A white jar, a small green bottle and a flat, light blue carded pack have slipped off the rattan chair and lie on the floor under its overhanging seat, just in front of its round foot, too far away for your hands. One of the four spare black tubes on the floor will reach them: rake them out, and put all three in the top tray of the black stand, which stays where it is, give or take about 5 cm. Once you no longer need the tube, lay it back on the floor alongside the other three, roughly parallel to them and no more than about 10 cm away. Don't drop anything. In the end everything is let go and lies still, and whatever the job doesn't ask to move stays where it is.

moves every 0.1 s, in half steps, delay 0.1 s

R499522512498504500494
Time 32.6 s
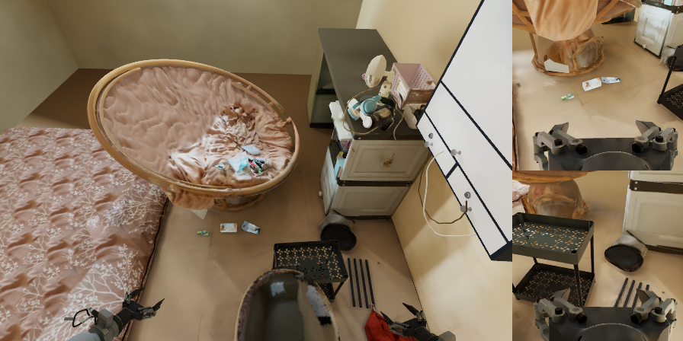C546 R632773337473557578595500533096e595748209 L405771346537556574590497457096e431750219

R499542522494508498494
R494580540488514501485e501514516
R491604557484518499488e500522530
R484622563482518499480
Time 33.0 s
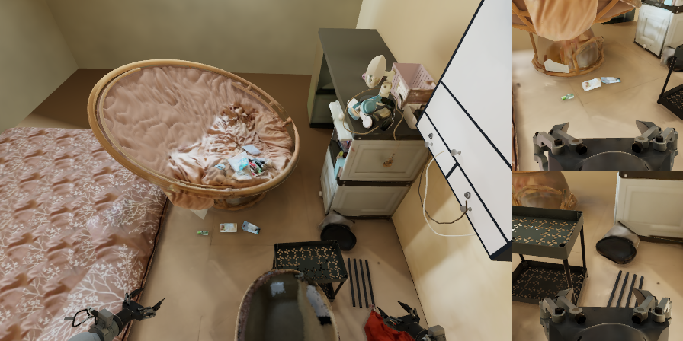C546 R632787344482563575597500523082e595751214 L405771346537556574590497457096e431750219

R482624567484518501486
R482630567482520501479
R484630567482522501486
R480630567482520501479
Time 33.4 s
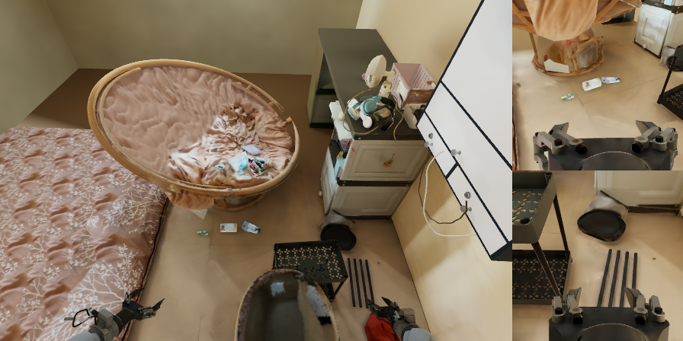C546 R632812359495572569600500507058e589760229 L405771346537556574590497457096e431750219

R482634565480520501485
R480634565480520503480e393554649
R476634566482520509487
R489632547478512505492
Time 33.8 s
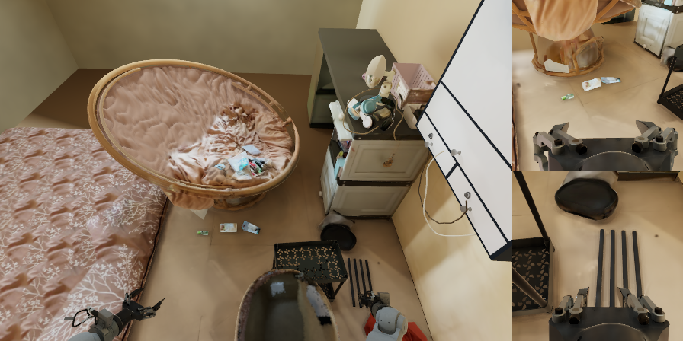C546 R631839372505581559600500492034e576769253 L405771346537556574590497457096e431750219

R490626541476506503500
R494596526480502503500
R497566516486500503500
R506534504492500500500
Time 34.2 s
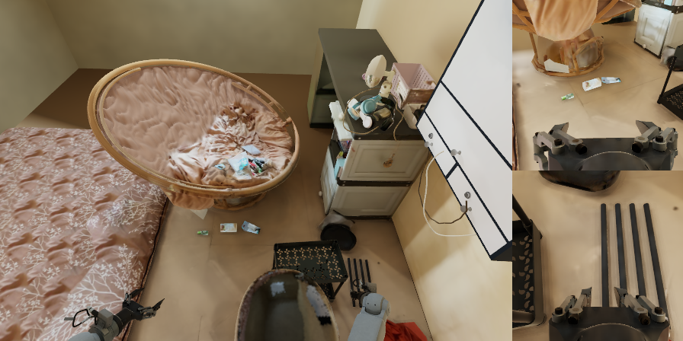C546 R629858379504588548599501490033e576770269 L405771346537556574590497457096e431750219

R502510500
R504502498
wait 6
R500518500
R502536500
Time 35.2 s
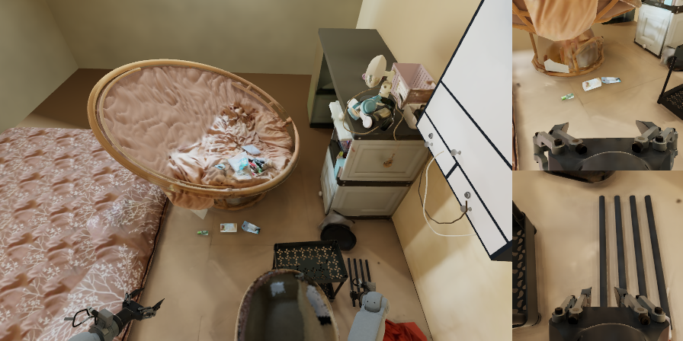C546 R630860380504588547600500490033e577769272 L405771346537556574590497457096e431750219

R502542494
R502536494
R500520498500502500467
R500506500500502502467
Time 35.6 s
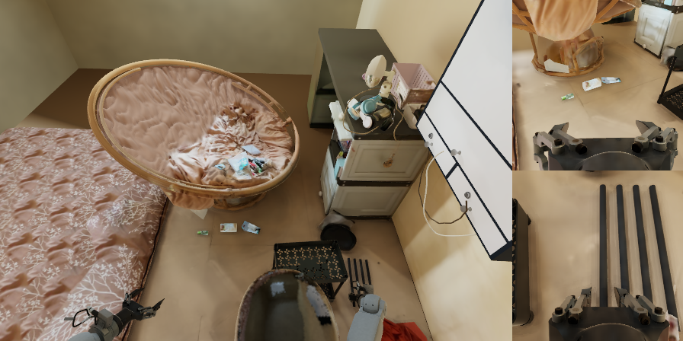C546 R630867378505589546600500491016e578769274 L405771346537556574590497457096e431750219

R498500502502502502479
R498498502502502502488
R498500500500502502488
R498500500500500502488
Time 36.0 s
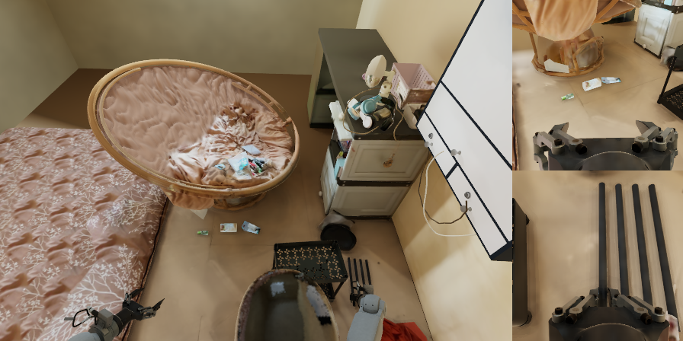C546 R630867379505589546600500490012e578769274 L405771346537556574590497457096e431750219

hold
hold
hold
hold
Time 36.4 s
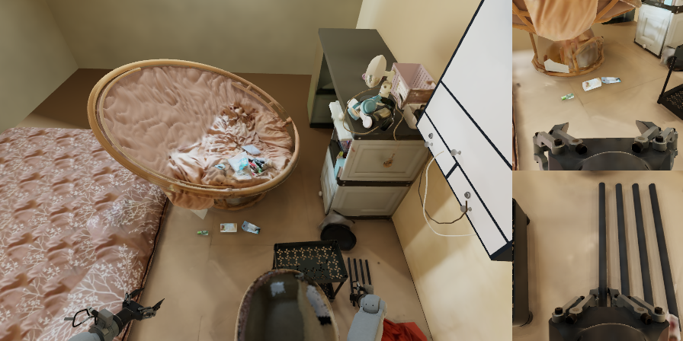C546 R630867379504589546600501490012e578769272 L405771346537556574590497457096e430749219

R500478498
R498458496
R502418494504496498490 Le479472475
R500392492506492496490 Le470462468
R510370493512482491490 L502506496
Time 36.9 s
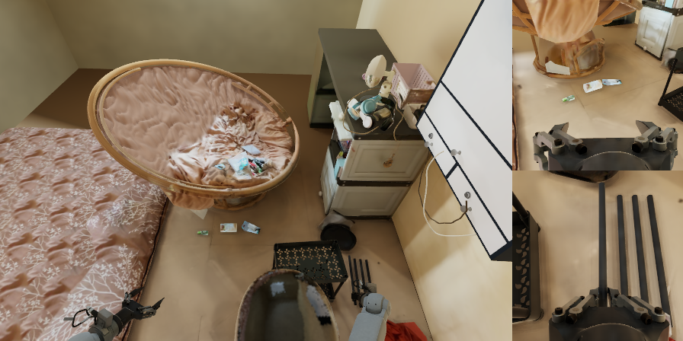C546 R630853377503588547600500495012e578770267 L405771346537556574591497458096e429747217

R506360500518476493490
R522362493519466485490 L519496513500502496500e471472486
R518358501523460485490 L537494522500506492500e461468488
R514358499523458487490 L568494532497514486491
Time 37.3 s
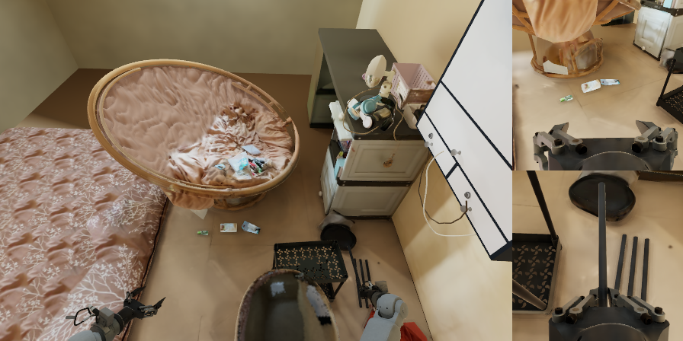C546 R629821377492579561597493522012e583769257 L411770349542555572589493454095e424745218

R514358499525458485490 L587492543497516482491
R500362504527456482490e564480468 L595488551499518480488
R481368511527452484490 L597488550499518480492e450494539
R449386523529448484490 L597490550497518480489e444490541
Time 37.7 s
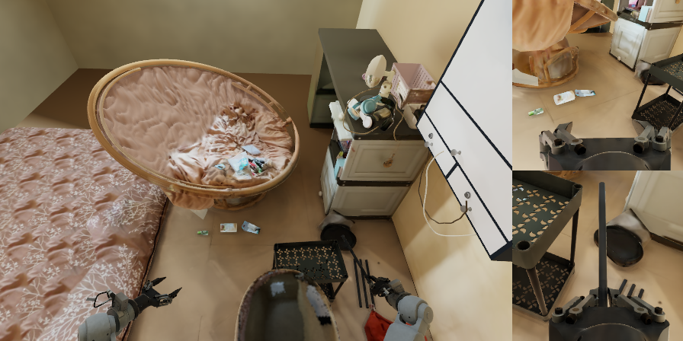C546 R626797378478569569585479548012e595766251 L428767358556549567581482445083e418747225

R430404532531448482490e560476490 L597494548495518480492
R400434542527450484490e554478495 L597494550495518478489
R390460543523450483490 L595494551495516478493
R377476547523452487490 L593494549495516480490e464500566
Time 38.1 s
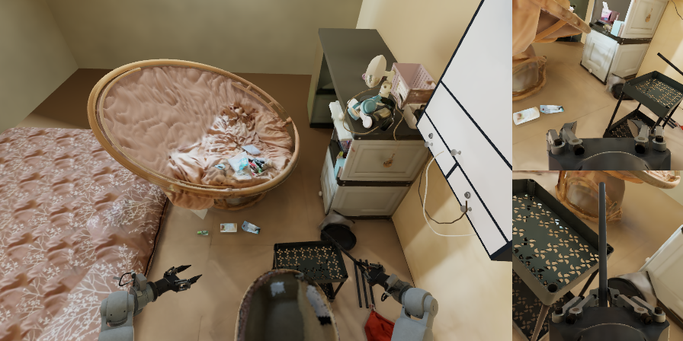C546 R604781387456556570555455570012e604762253 L451764370573539556568468434070e411749240

R375486549523458489490 L595496549497518480493e462494568
R371492550521458491490e520492541 L593500547495518480489
R371494550521458491490e523490553 L593502547493516480492
R375496547521458489490 L591498549495516480489
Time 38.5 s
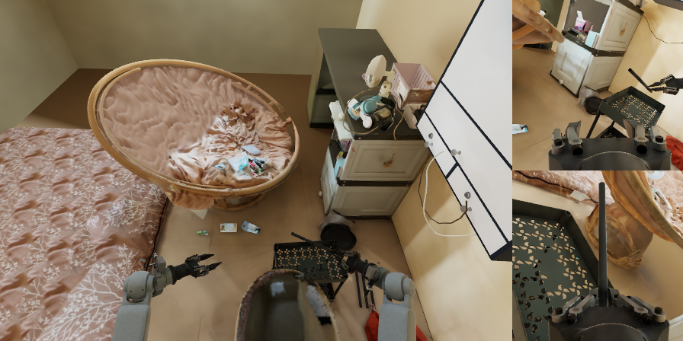C546 R581777397441548565532440574012e605762262 L469761380583531546555460427059e409751255

R373498550521458487490 L593498547493516478492e493500585
R383498547519462489490 L589502547493516478490e493494583
R390498543516466491490 L581510545493514484493
R422504531510476491490 L562510534493510486493
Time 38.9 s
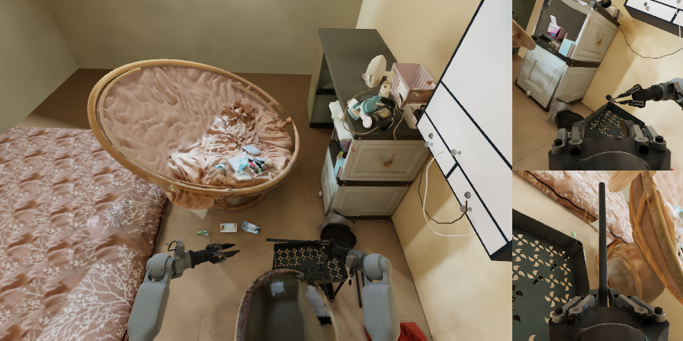C546 R557776406428544553506428569012e605761276 L488758390592518534539452421047e410753272

R445502521508484494490 L543510521493506490500
R477506509504492498490 L515516511494500496500e487488515
R492504504 L500516500e478486497
R500504502 L490518499
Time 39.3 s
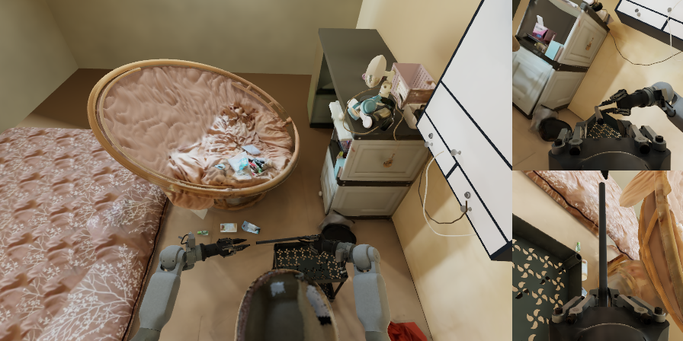C546 R550776408425544549500426567012e603760282 L494758393594515530533449420044e413754280

L494514498
L494514498
L494514498
L496512498
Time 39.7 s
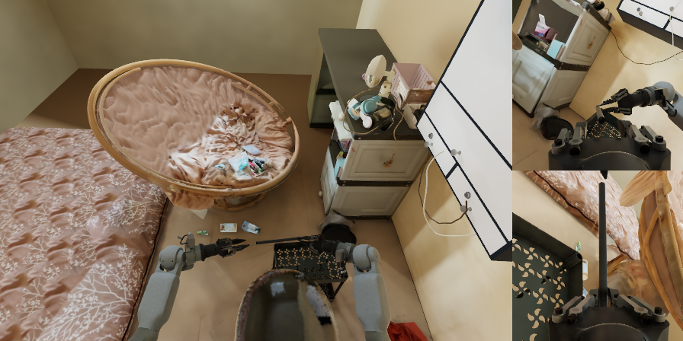C546 R550776409425544549500426567012e603760282 L494758393594515531534449421044e411753280

L498508498
L498504498
hold
hold
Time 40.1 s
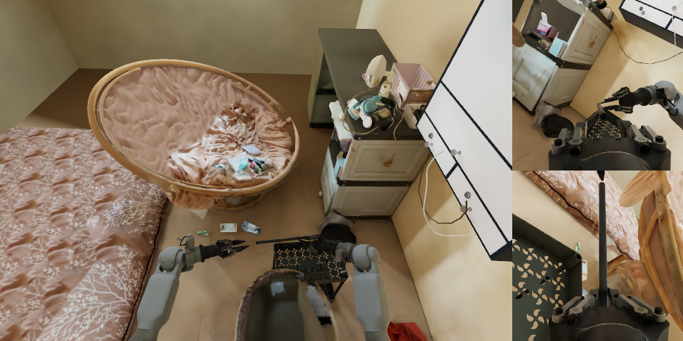C546 R550776409425544549500426567012e603760283 L493759393594515531534448422044e412753280

hold
L526504506
L551508513500500502500
L581512517
L591514523e530510532
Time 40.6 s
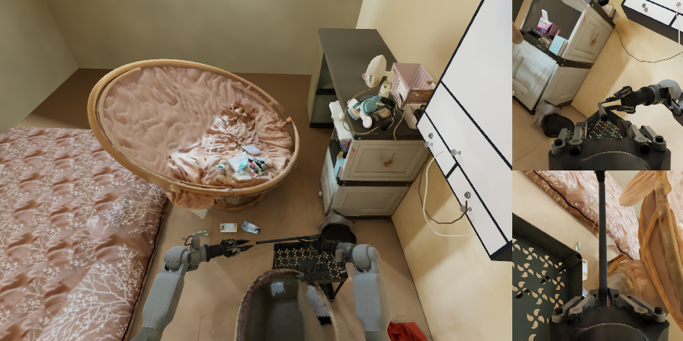C546 R550776409425544549500426567012e603760283 L505762396593516532535448422044e416755283

L581516519e518504531
L559516515
L531508508500500500460
L510500503500498500460
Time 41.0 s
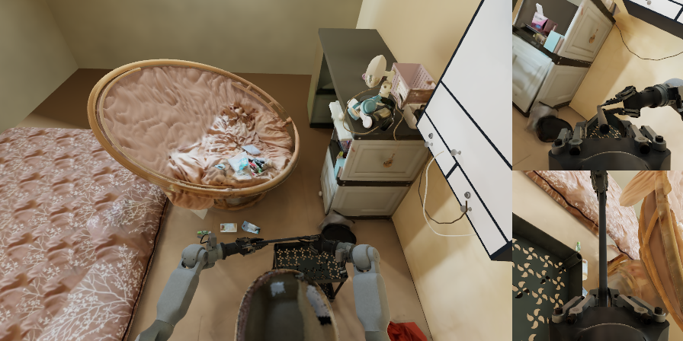C546 R550776409425544549500426567012e603760283 L515764398594516531535448422031e419756287

L500498504500498500468
L500498500500500500488
L500498502500500500488
L500498502500500500488
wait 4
R500500500500500500536
R500500500500500500536
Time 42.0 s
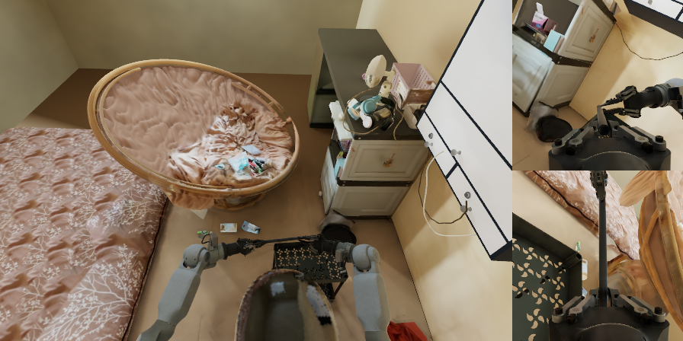C546 R550776409425544549500426567018e603760283 L515764399593517532536448422012e420757287

R500500500500500500529
R500500500500500500510
hold
hold
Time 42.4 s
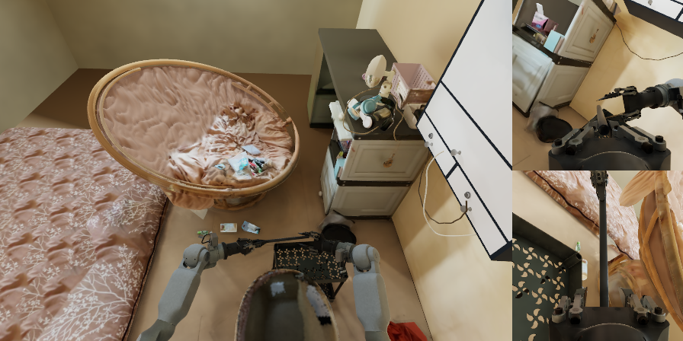C546 R550776409425544549500426567047e603760282 L515764399593517532536448422013e419756287

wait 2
R514492491 L480494495
R527484482 L459490488
R550470471 L425492490498494504490
R562464462 L407496493496490508490e430460468
